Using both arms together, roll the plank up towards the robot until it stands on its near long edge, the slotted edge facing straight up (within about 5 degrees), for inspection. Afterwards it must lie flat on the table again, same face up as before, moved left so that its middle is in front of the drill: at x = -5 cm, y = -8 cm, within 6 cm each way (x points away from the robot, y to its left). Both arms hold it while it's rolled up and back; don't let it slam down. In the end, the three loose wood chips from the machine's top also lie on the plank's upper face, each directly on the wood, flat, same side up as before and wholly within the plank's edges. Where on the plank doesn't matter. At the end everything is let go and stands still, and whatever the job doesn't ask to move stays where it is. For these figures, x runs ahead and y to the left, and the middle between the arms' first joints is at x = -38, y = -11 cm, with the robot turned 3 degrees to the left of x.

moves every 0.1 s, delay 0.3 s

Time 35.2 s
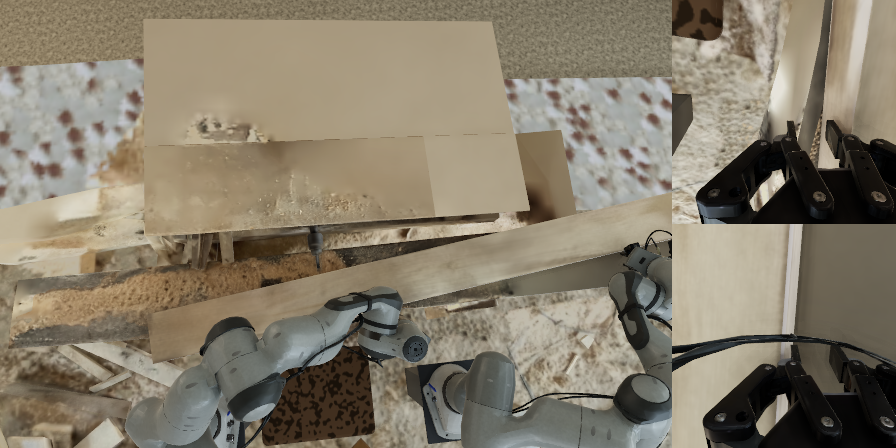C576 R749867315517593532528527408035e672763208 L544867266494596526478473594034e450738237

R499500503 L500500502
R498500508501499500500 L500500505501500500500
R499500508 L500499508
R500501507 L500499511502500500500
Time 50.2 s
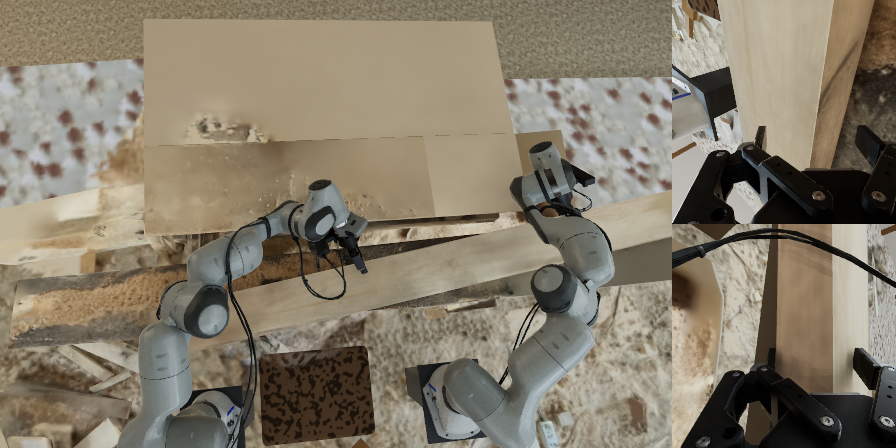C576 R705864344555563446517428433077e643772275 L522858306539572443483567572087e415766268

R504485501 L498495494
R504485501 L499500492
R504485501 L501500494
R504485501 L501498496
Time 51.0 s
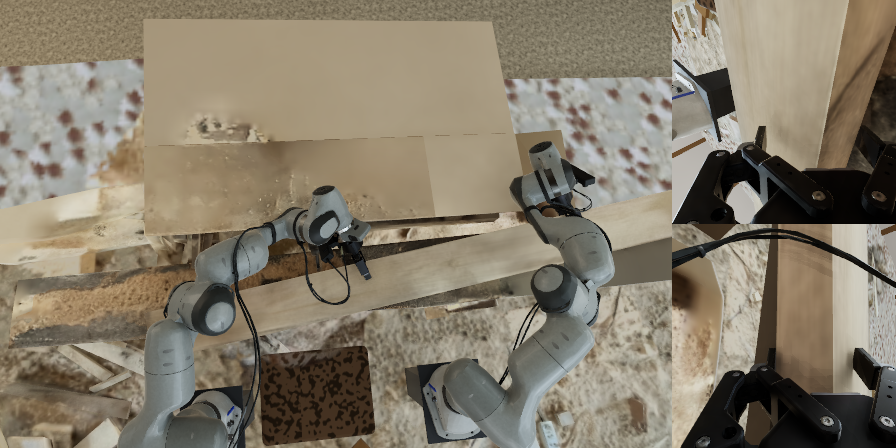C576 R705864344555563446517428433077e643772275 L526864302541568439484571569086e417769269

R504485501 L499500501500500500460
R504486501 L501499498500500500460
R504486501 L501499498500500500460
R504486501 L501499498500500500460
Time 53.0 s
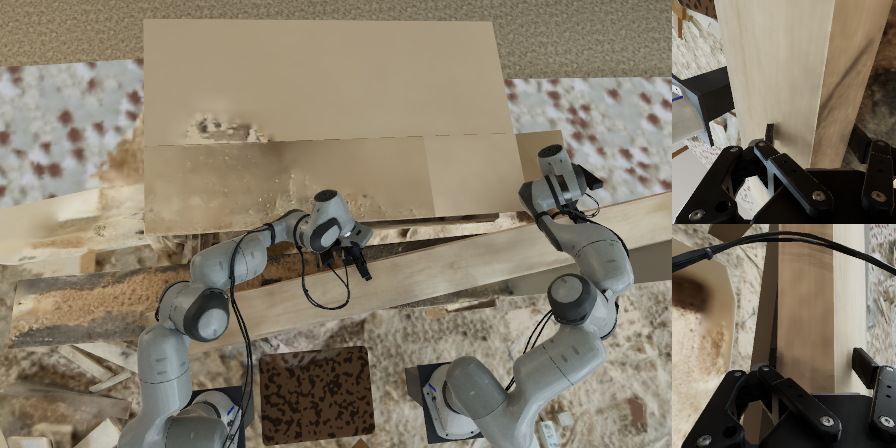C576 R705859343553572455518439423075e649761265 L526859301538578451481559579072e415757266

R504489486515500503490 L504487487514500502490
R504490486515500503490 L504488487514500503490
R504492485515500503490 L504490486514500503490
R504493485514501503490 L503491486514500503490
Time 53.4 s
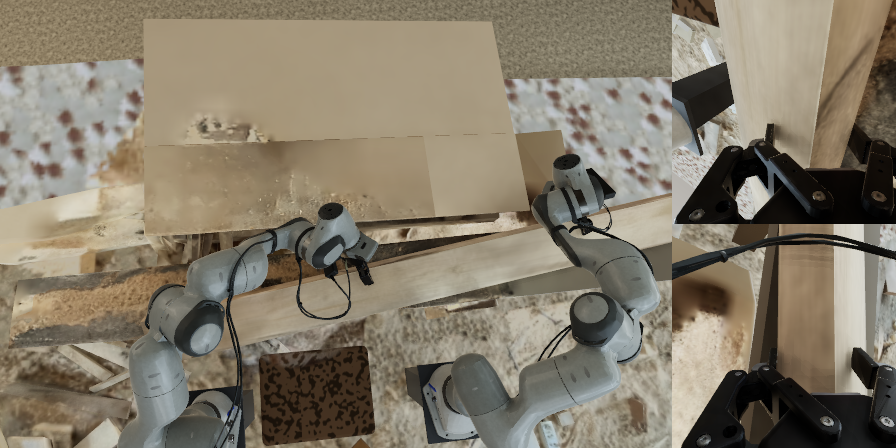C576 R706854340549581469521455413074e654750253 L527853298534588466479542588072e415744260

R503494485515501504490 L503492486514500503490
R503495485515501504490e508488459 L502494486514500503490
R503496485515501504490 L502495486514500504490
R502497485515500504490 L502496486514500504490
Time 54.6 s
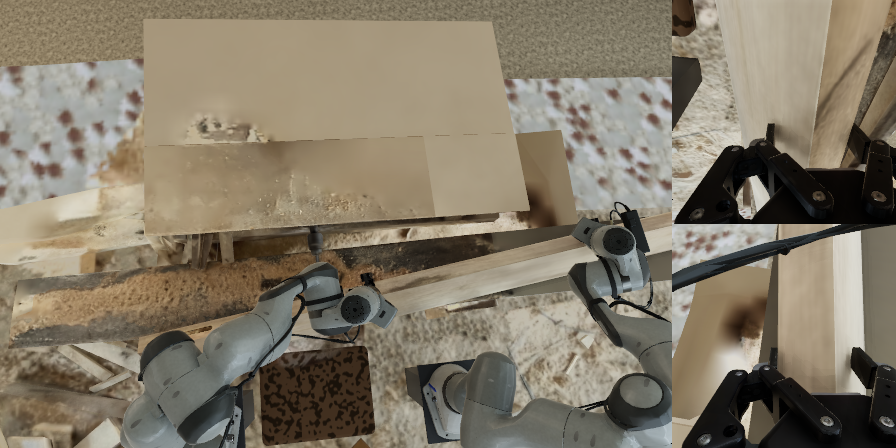C576 R710843325538590522523514404073e657733210 L531842282522595523478482596071e429718228

R498505495509500503490 L498504497508499503490
R498505497508500503490 L497504498507499503490
R497505497508500503490 L497504499506499503490
R497505498508500504514 L497504500506499502514
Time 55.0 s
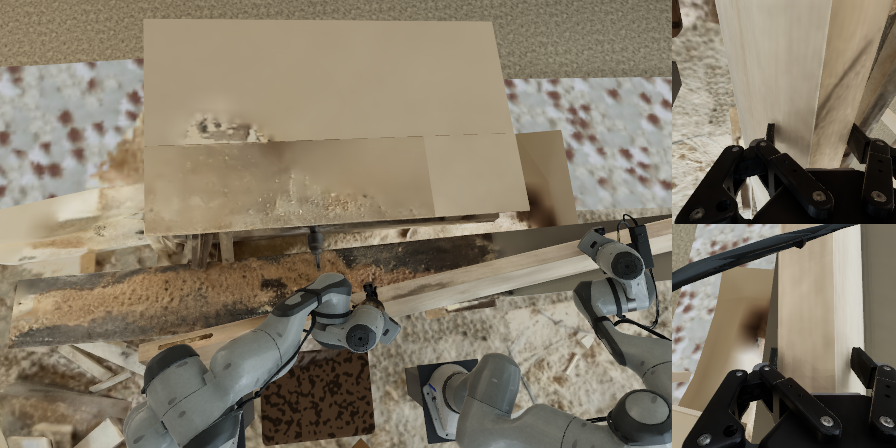C576 R711842321536587533522527406073e656733203 L532841278519592535478469593071e432716222

R500500500500500500506 L500500500500500500506
R500500500500500500506 L500500500500500500506
R497497509 L500499508
R494496510 L497497516
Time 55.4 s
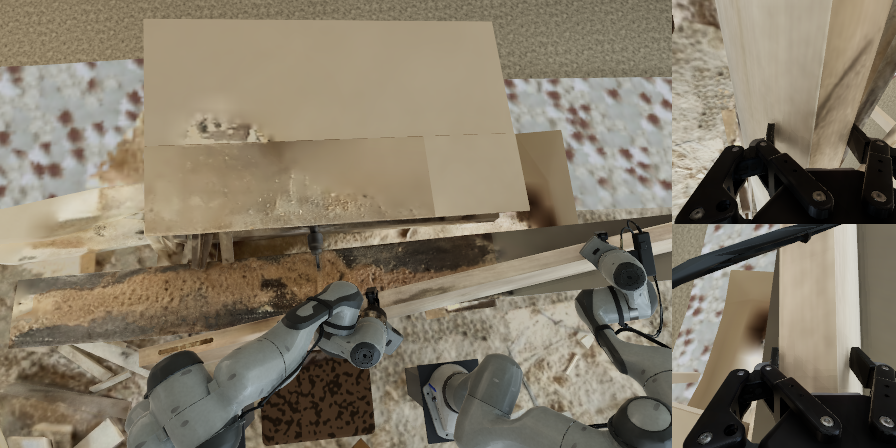C576 R712842318535586538523531408077e656733201 L532842276518590541479463591076e433715220

R493499513503500502500 L498498515
R494501510502500502500 L498499511
R496501506 L499500508
R496501504 L500499506
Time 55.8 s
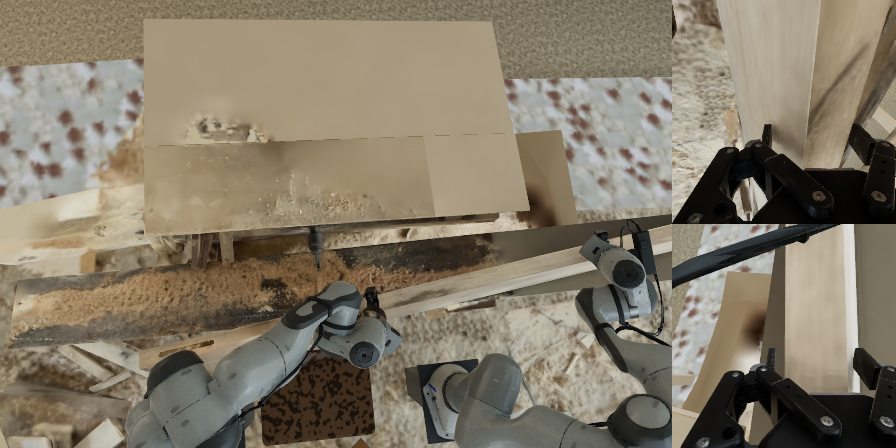C576 R712841320537586534522528407077e656733202 L532842277518590540479464591077e433715220

R496501503 L500499505
R496501503 L500499505
R496501503 L500499505
R497501503 L500499504
hold
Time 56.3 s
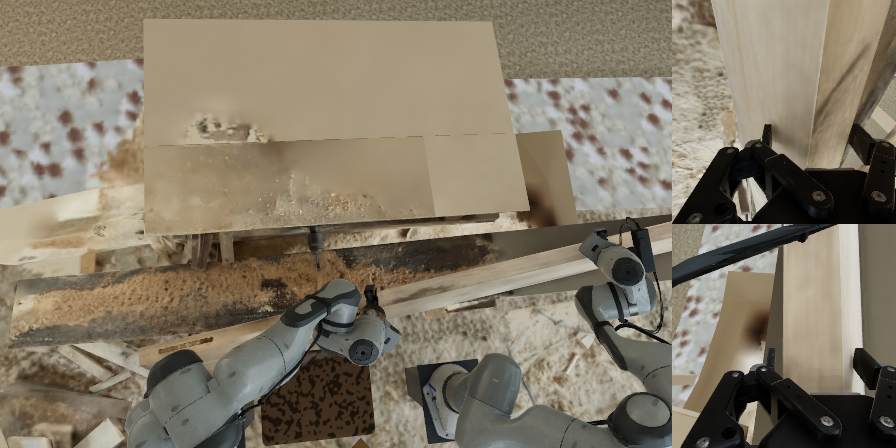C576 R712841321537586534522527406077e656733203 L531842278518590540479464591077e433715221

hold
hold
hold
R499500499502500501500 L500500499
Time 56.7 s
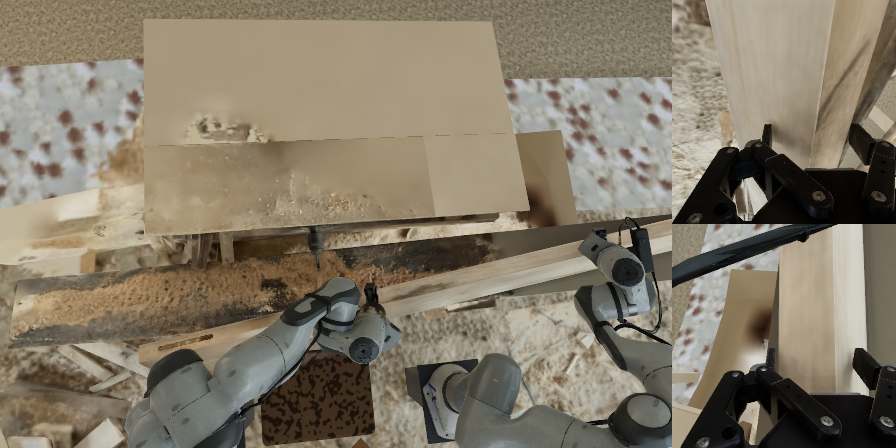C576 R711842321536587535522529407077e657734202 L531841279518590540479463591077e433716221

R499501498503500501500 L500501498501500500500
R499503496505500502500 L501501497503500501500
R499504495506499502500 L501501496504499502500
R499503494507499502500 L501501495505499502500
R500503493508500502500 L501500495506500501500
R499504493508500503500 L501501495506500501500
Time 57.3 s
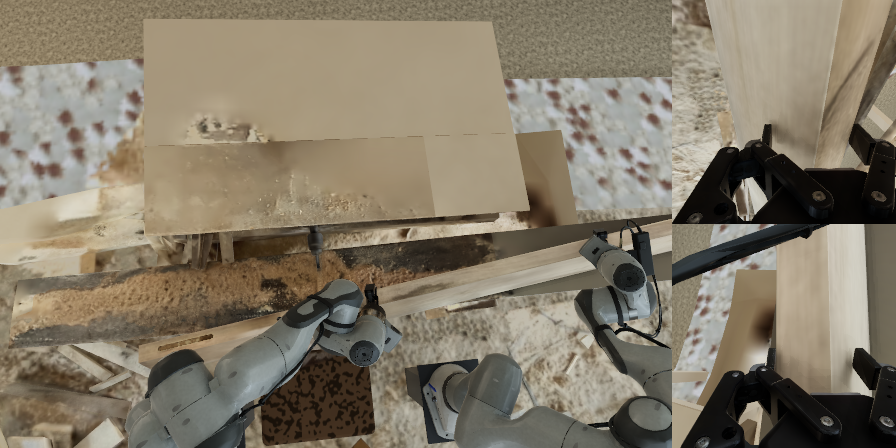C576 R711842321533585541521535409077e657735199 L531842278517589543479460589077e434716220

R499505494508499503500 L500501495506499501500
R498505495506499502500 L500500496506499501500
R498505496505499502500 L500499497506500501500
R498505497505500502500 L500499497505500502500
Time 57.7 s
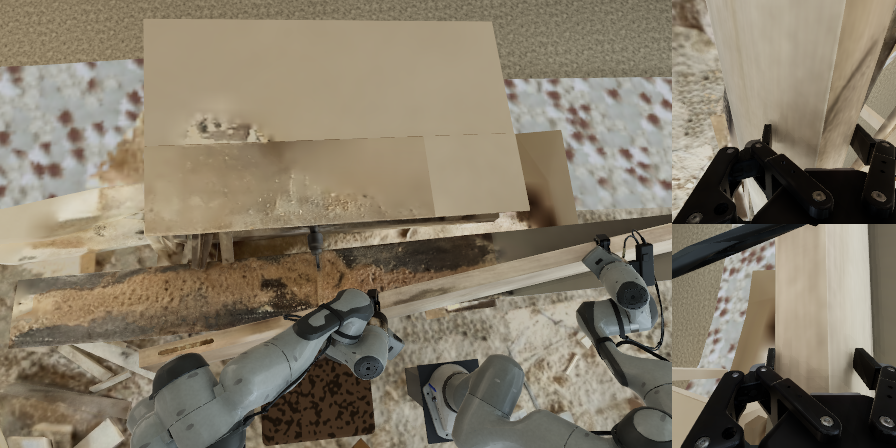C576 R711842318531581549520545413077e658738194 L532842276515586549480454586077e435716218

R498505496505500502500 L500500497505499502500
R498506496506500502500 L500500497506499501500
R498506496505499502500 L500500497506500501500
R498506498504499501500 L500500498504500501500
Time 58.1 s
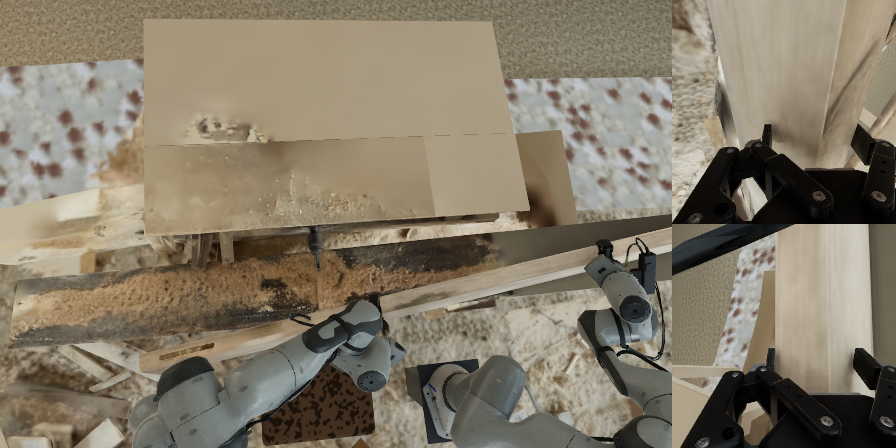C576 R712842315529577556519553417077e659741189 L533842273513582556481446582077e437716216

R497505500 L499500500503499501500
R497504502502500501500 L499499502503499501500
R496503503 L499498504503499501500
R496503504 L499498504
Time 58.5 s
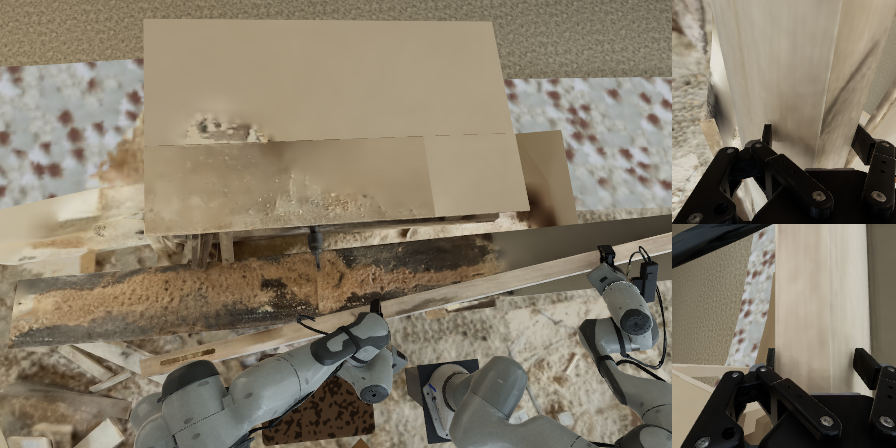C576 R712843313529574560518558420077e660744185 L534843270512579560482442579077e439716215

R496503504 L498499505
R496503504 L498499505
R496503504 L499499505
R496503504 L499499505
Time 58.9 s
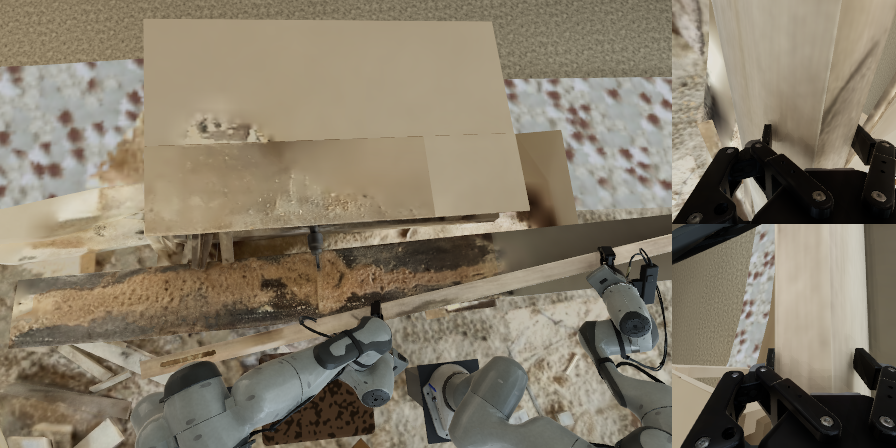C576 R713843312528574561518559421077e660745184 L534843270512578562482440578077e439716215

R496503504 L499499505
R496503504 L499499505
R496503504 L499499505
R496503504 L499499505
R496503504 L499499505
R496503504 L499499505
R496503504 L499499505
R496503504 L499499505
R496502504501499501510 L499498504501500500510
R497501503501499501510 L500497504501500500510
R508499504494499499508 L497496502494500498508
R522496502486500496500 L495496496485500496500
R526492505482500496500 L492495495481501496500
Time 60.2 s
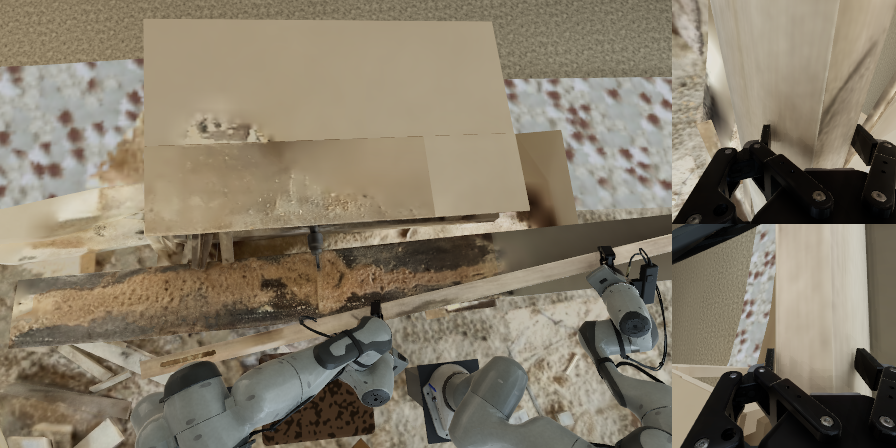C576 R711844314527574562518560422088e660744187 L533842272511577563482439577087e438716215

R523494505482500496500 L492496493481501496500
R525497500484500497500 L494497490482500497500
R526496500484500496500 L495496491482501496500
R515496502490500498500 L496498494489501498500
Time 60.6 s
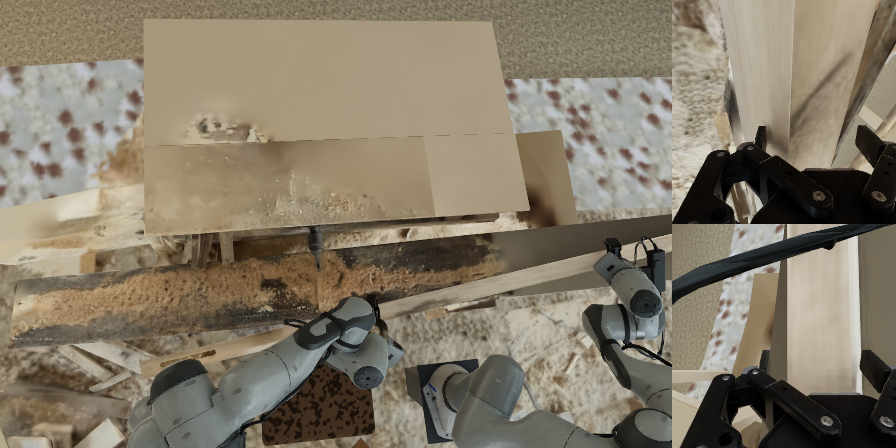C576 R720842315531584545521540411087e659738196 L531841272516588545478459589087e433714216

R513496502491501498500 L497498493490501498500
R515497498490500498500 L499498491490500498500
R518496499489500497500 L497497494488501497500
R509496503494500499500 L497498496494501498500
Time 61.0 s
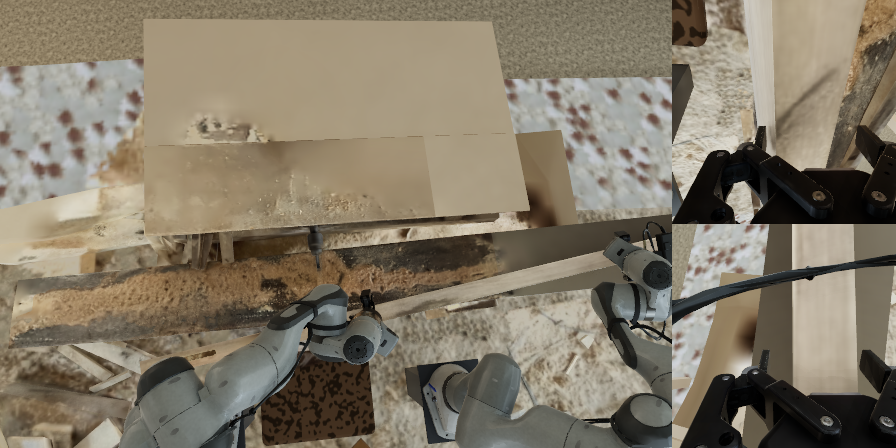C576 R727841316534589531522524405087e659737203 L529840270520594528477476594087e429713218

R508499498495500499481 L500498494494501498480
R510499496495500499481 L500499493494500499480
R509497500494500498484 L498499496493500499483
R508498502495500499493 L499499496495500498492
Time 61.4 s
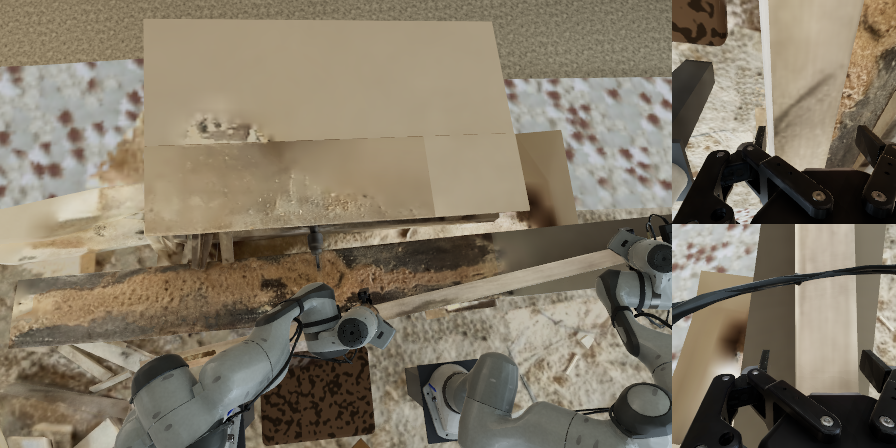C576 R732840316537591521523513403084e660737208 L528839269522596518477488597085e427712219

R509498499495500499500 L499498498495500498500
R510498499495500499500 L498499497495501498500
R506498500496500499500 L499499497496501499500
R503499500498500499460 L500499498498500500460
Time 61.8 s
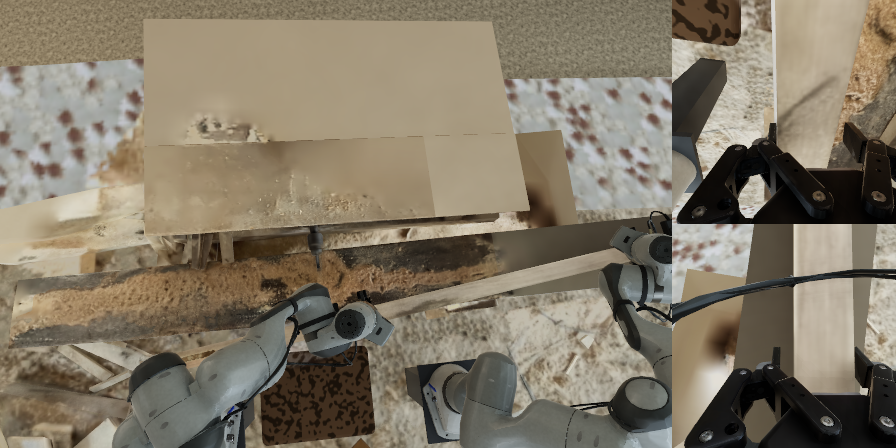C576 R735839317538591514523505403068e660737210 L528839269524597510476496597067e426712220

R503499498500500500460 L500499498499500500460
R502500497500500500460 L500499499499500500460
R500499501500500500460 L499500503500500499460
R500499502500500500460 L498500504500500499460
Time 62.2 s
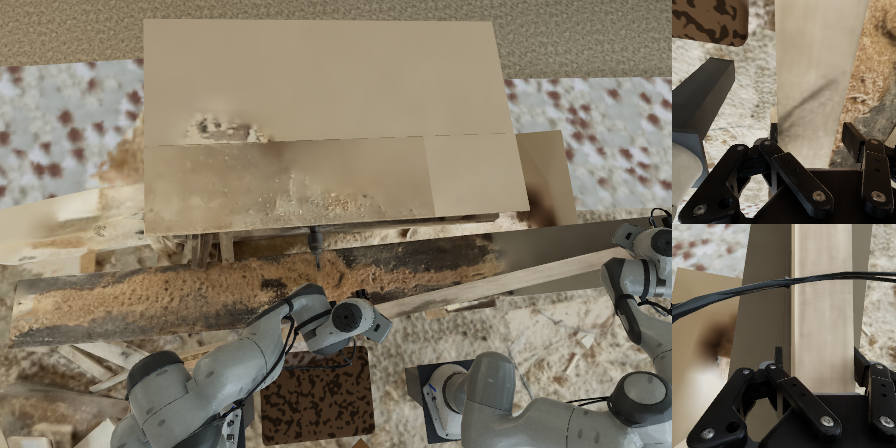C576 R736839317539591511523502403060e660738212 L527838268525597506477499597061e425712220

R500499501500500500460 L498500504500500500460
R500499501500500500460 L498500504501500500460
L498500504
L498500504
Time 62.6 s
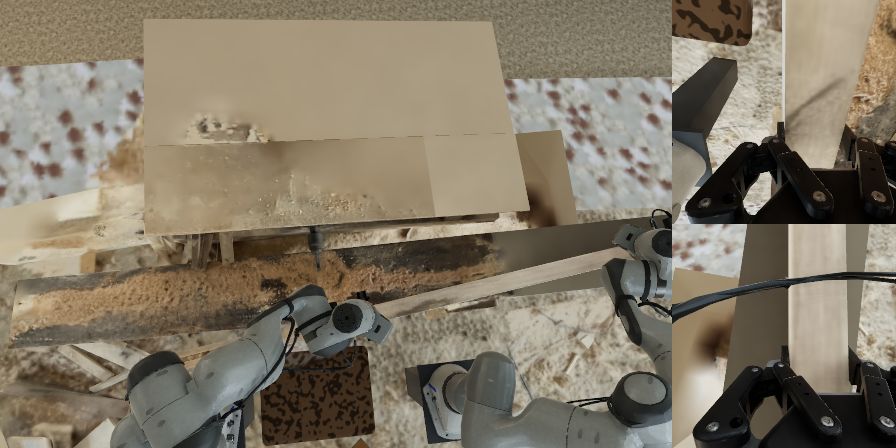C576 R737839316539591510523501403053e660738212 L528838267525597506477500597053e425712220

L498500504
L498500504
L498500504
L498500504
L498500504
L498500504
L498500504
L498500504
L498500504
L498500504
L498500504
L498500504
L498500504
L498500504
L498500504
R499498502501500500490 L500497505
R499497504502500500490 L502494506501500499490
R499495504 L503492506
R500492505503500499490 L504489507502500498490
R500491505503499499490 L504487507503500498490
R501489505503499499490 L505486507503500498490
R501488504 L505484505502500498490
R502486504 L506482504
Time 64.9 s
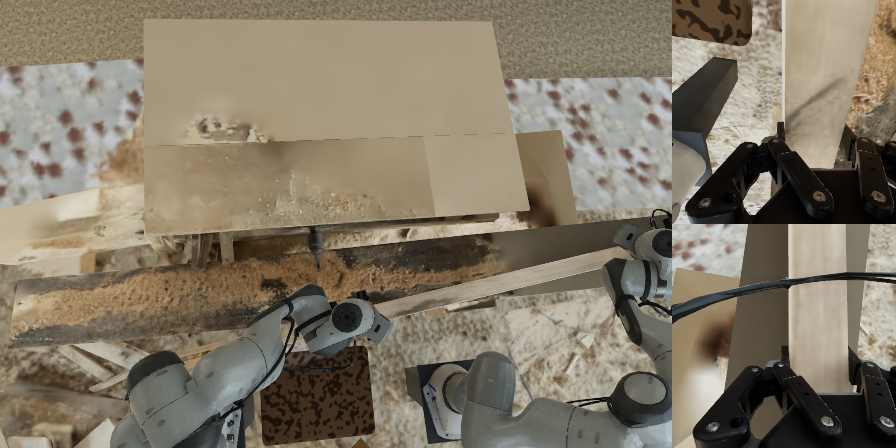C576 R737839317539592511523503403053e660738212 L528838268525597506477500597053e425712220

R500500500500500500490 L500500500500500500490
hold
R500505500
R500505500
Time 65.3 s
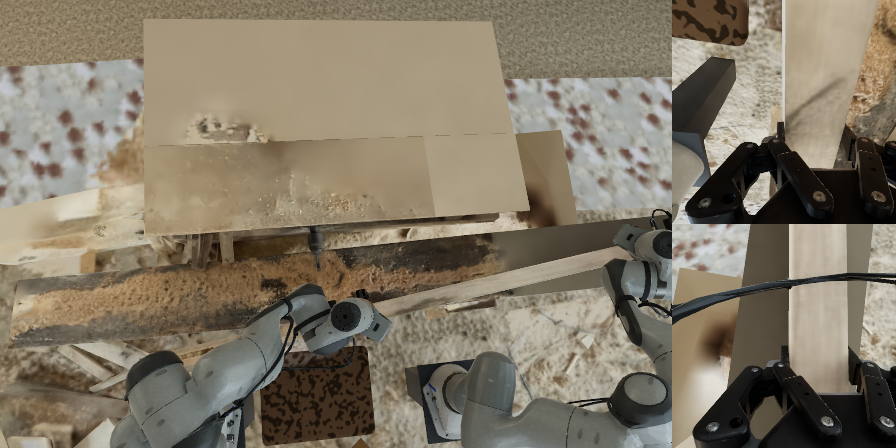C576 R736839317538592512523503403053e660738212 L527838268526596506478500597053e424712220

R500504500
R500504500
R500504500
R500504500
R500504500
R501500501 L502495500
R502496502501500499490 L503491501501500499490
R503493503 L504488501
R504491504502500498490 L505486502502500498490
R504489504 L505484502502500498490
R504488504502499498490 L506482503503500498490
R504486504502499498490 L506481502503500498490
R500500500500500500490 L500500500500500500490
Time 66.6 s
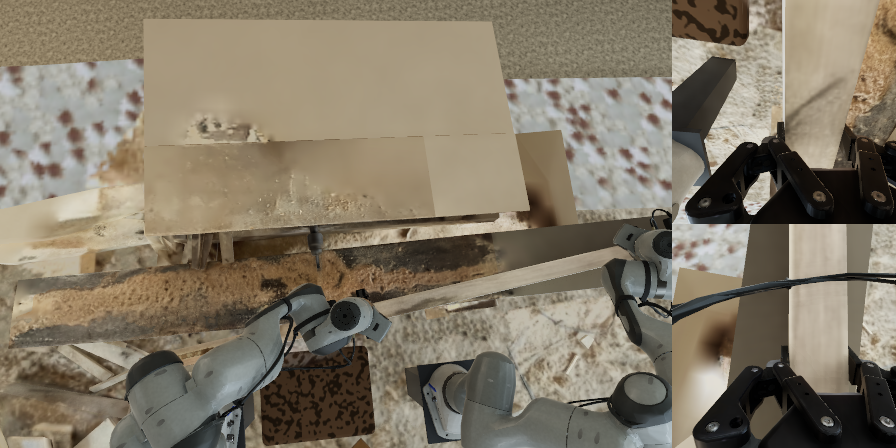C576 R736839317538592512523503403053e660738212 L527838268526596506478500598053e424712220

hold
R500505500
R500505500
R500504500
R500504500
R500504500
R500504500
R500504500
R501500501 L501495500
R502496502501500499490 L503491500501500499490
R502494502 L503488500
R503492503501500498490 L504486500502500498490
R503490503 L505484500
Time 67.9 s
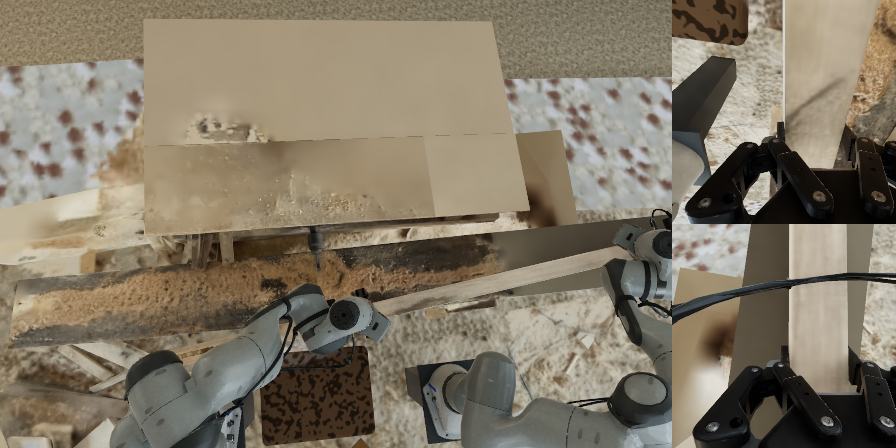C576 R736839317538592512523503403053e660738212 L527838269526596506478500598053e424712220

R504488503 L505482500
R504486503 L505480500
R504484503 L505478500
R505483502502500497490 L506478500
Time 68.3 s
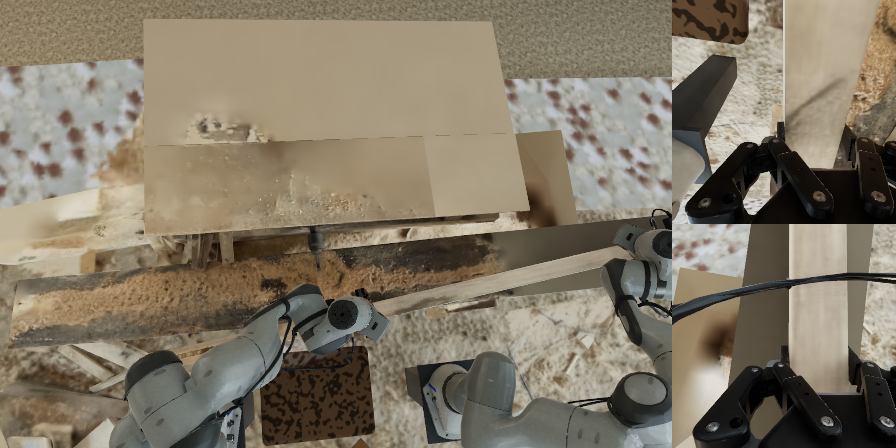C576 R736839317538592512523503403053e660738212 L527838269527596505478501598053e424712220

R505482502502500497490 L506479500
R505482502501500497490 L507480500
R500500500500500500490 L500500500500500500490
R500500500 L500500500500500500490
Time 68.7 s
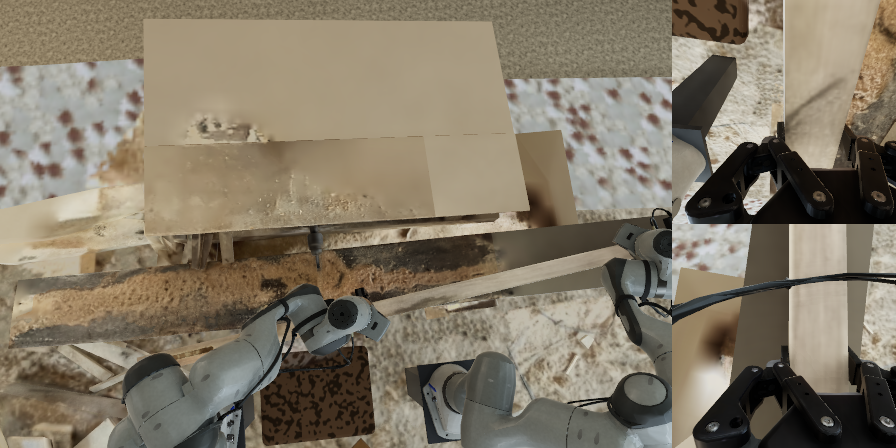C576 R736838317538592513523504403053e660737212 L527836269527596506478500598053e423711219

R500505500 L500505500
R500505500 L500505500
R500505500 L500505500
R500505500 L500505500
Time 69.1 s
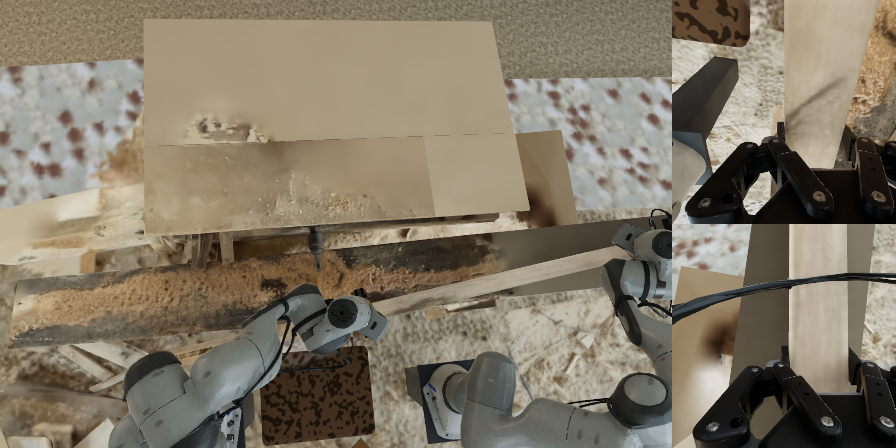C576 R735839317538592513523504403053e660737212 L526838268527596505478501598053e424712220

R500505500 L500505500
R500505500 L500505500
R500505500 L500505500
R502501501 L502500500
R503496501 L505496500501500499490
R504494501501500499490 L506493500
R506492502 L508491500
R506490502501500498490 L509489501502500498490
R507488502501500497490 L510487501
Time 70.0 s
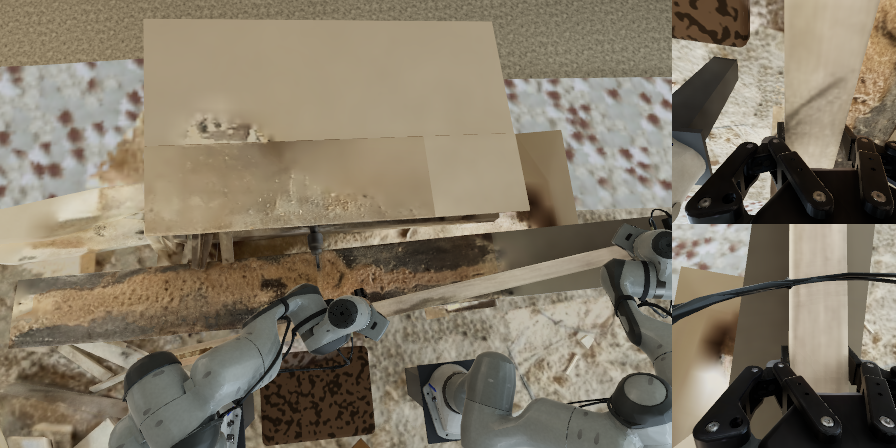C576 R735839317538592512523504403053e660737212 L526838268526596505478501598053e424712220

R507486502501500497490 L510485501502500498490
R507484502501500497490 L510483501502500498490
R507482502501500497490 L510481501502500498490
R507481502501500497490 L510479501502500498490
R507479502501500497490 L510478501502500498490
R507478502501500497490 L509478500502500498490
R507479501 L509480500502500498490
R506479501501500497490 L509481500502500498490
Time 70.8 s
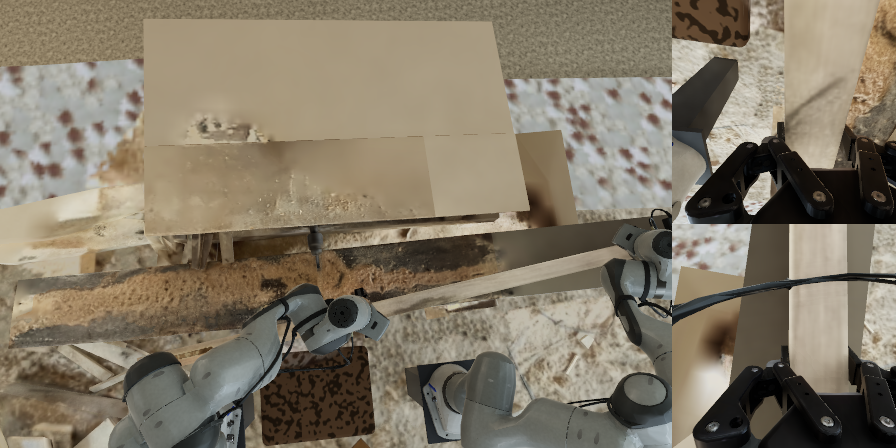C576 R735839317538592513523504403053e660737212 L526837269526596505478501598053e424712219

R506479501501500497490 L509483501
R506480501501500497490 L509484501
R506480501501500497490 L509484501
R507480501501500497490 L509484500502500498490
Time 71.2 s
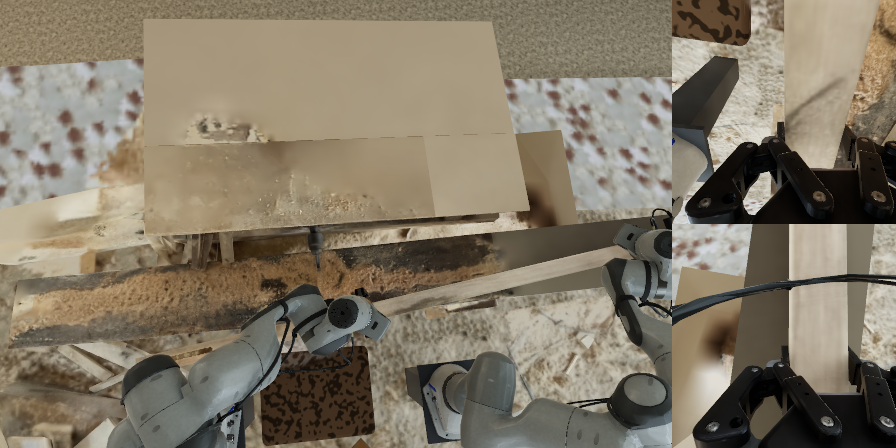C576 R735838317537592513523504403053e660737212 L526836268526596505478501598053e423711218

R507480501501500497490 L509484500502500498490
R507480501501500497490 L509484500502500498490
R507480501501500497490 L509484501502500498490
R507480501501500497490 L509484501502500498490
R507480501501500497490 L509484501502500498490
R507480501501500497490 L509484501502500498490
R507480501501500497490 L509484501502500498490
R507480501501500497490 L509484501502500498490
R507480501501500497490 L509484500502500498490
R500500500500500500490 L500500500500500500490
hold
R501503501 L501502501
R504505501 L503493502
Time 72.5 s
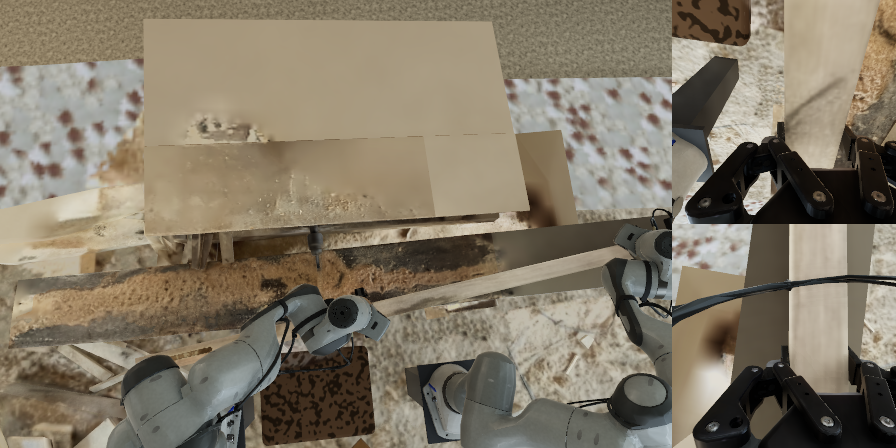C576 R735838317537592513523504403053e660737212 L526836268526596504478502598053e423711219

R504505501 L502498502
R504505501 L502498502
R504505501 L502498502
R504504501 L502498502
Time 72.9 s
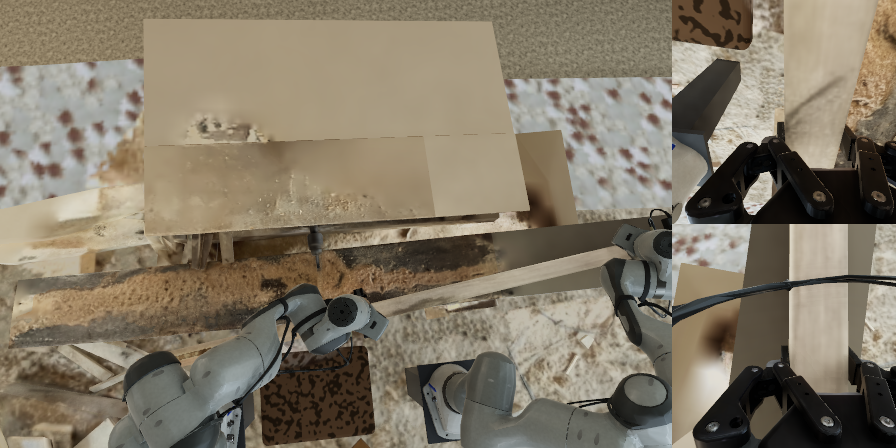C576 R734839317536592512523504403053e660737212 L526838268526597503478503598053e424712220

R504504501 L502498502
R504505501 L502498502
R504505501 L502498502
R506500501 L505493502
R507496502501500498490 L507489502503500498490
R509493502 L509486502503500498490
R510491502502500497490 L511484502503500498490
R510489502502500497490 L511482502503500498490
R511488503502500497490 L512480502503500497490
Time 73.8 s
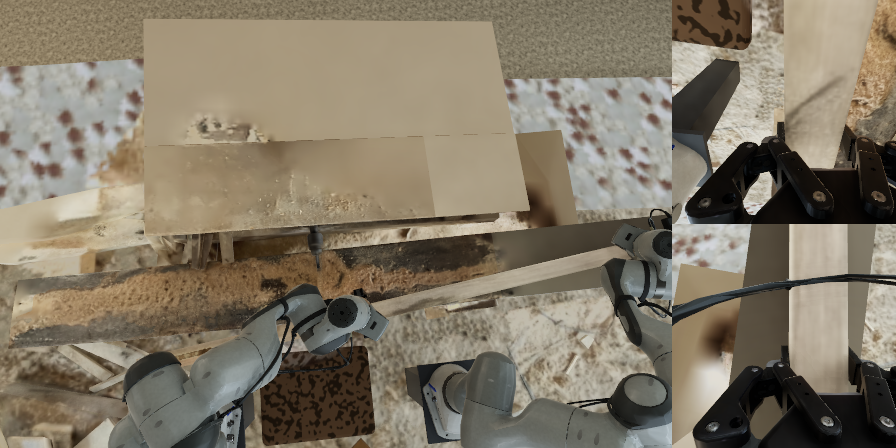C576 R734839317537592512523504403053e660737212 L526838268526597504478502598053e424712220

R510485502502500497490 L511478502503500497490
R509482502502500497490 L511476502503500497490
R508479502501500497490 L510474501503500498490
R508477501 L509474501
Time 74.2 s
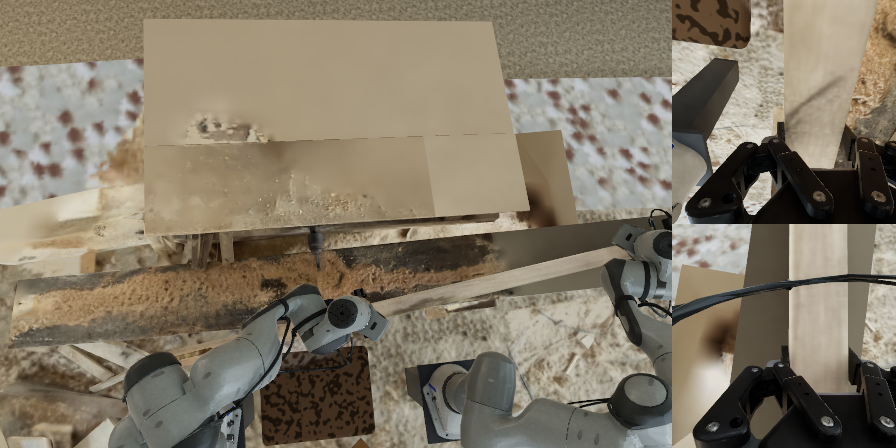C576 R735839318537592513523505403053e660737211 L526838268527596505479501598053e424711219

R507476501 L509475500
R507474501501500497490 L508476501
R505474501501500497490 L506479501
R503474501501500497490 L504480502
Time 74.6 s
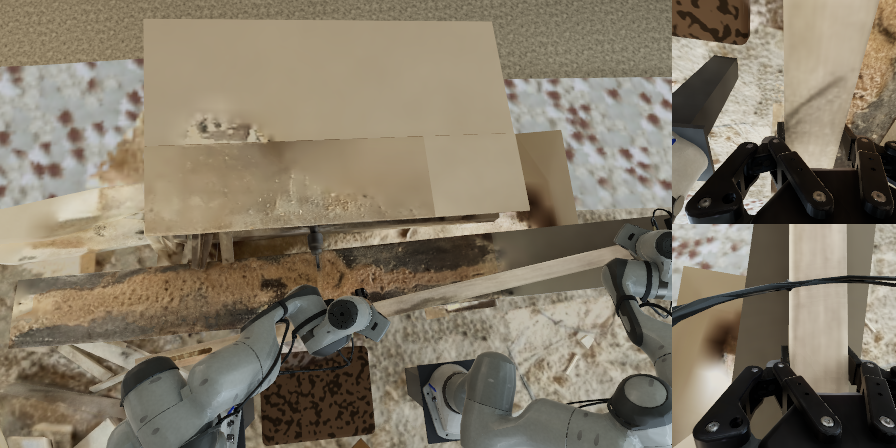C576 R735837318537592513523505403053e660737211 L527834268527596505479501598053e423710217

R501475501500500496490 L501482503
R498476502500500496490 L499482504
R496476502500500496490 L496482505
R494477502501501496490 L495482506
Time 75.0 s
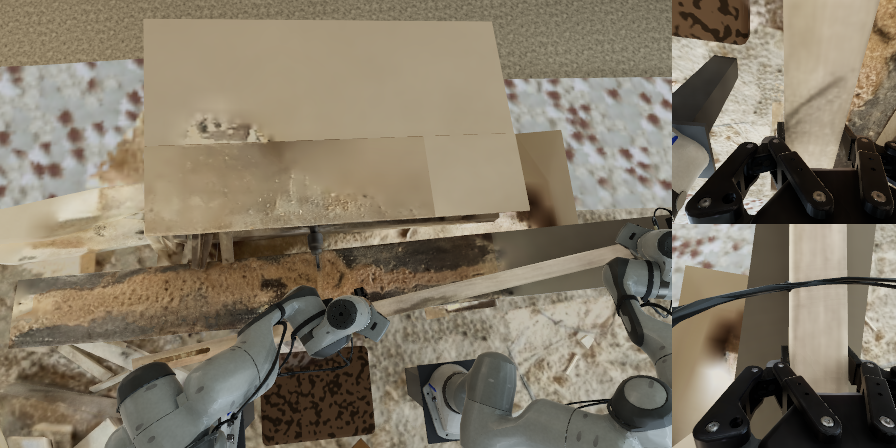C576 R734836318536592514523505403053e659736211 L525832269527596505479501598053e422709214

R492477501501501497490 L492482507
R490478501501501497490 L490483508
R487478502501501496490 L487483509502501498490
R486478502501501496490 L485484509
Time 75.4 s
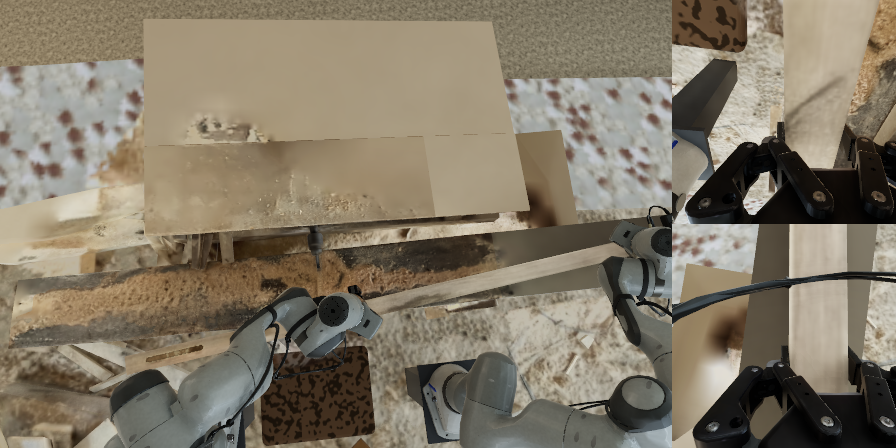C576 R728835319536592514522505403053e657733211 L519831271527596505479500598053e420708211

R483479502501501496490 L482484510
R482480502501501496490 L481485509
R479482501501501496490 L478485509502501499490
R477482501501501496490e484485495 L476486510
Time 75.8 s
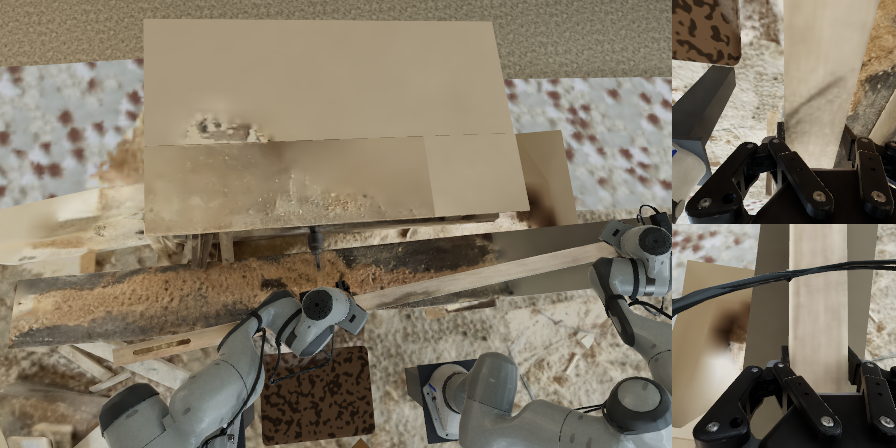C576 R719834319536592513521506402053e653729211 L510830274527596505480500598053e418706205

R477482500501502496490e483485494 L475486510
R477482499501502496490 L476486509502501498490
R477482498500502496490 L476486508502501498490
R477482498501502496490 L476485508502501498490
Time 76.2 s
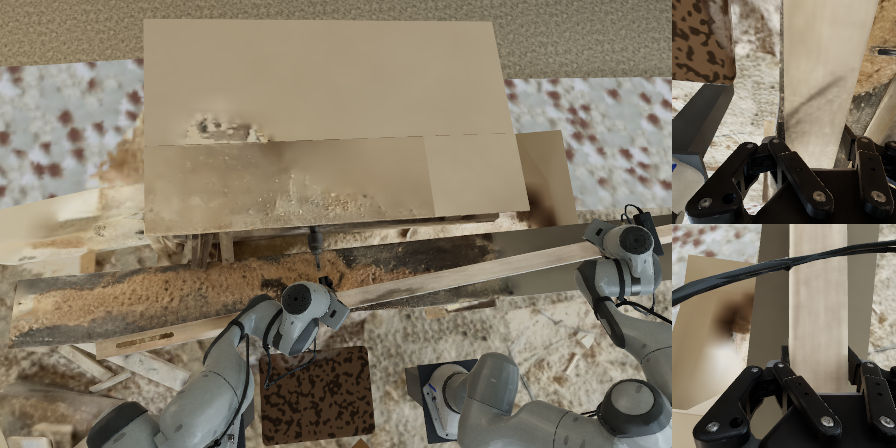C576 R707834319536592513520506402053e648724210 L497830277526596505482500598053e416705199

R477483498501501496490 L476485508502501498490
R500500500500500500490 L500500500500500500490
R500500500500500500490 L500500500
R508491504 L508483505503500499490
